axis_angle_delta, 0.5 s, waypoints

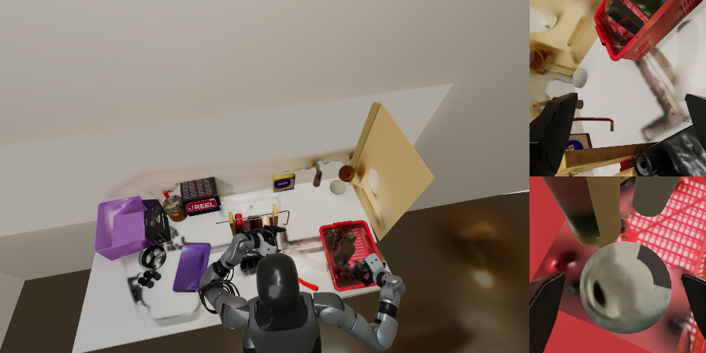R 162 -359 90, 61 30 -73, 43 -90 -1, 81. L 256 -29 222, 15 -86 -49, -65 28 -71, 81. Camera -132 45 1238, 56 -3 -83, -8 -100 -2

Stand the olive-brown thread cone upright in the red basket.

right position: 0.2 0.0 6.9; rotation: 0.53 -0.73 0.42 0.7; gripper: 8.2
left position: 0.0 0.0 0.0; rotation: -0.55 -0.68 -0.48 0.1; gripper: 8.2
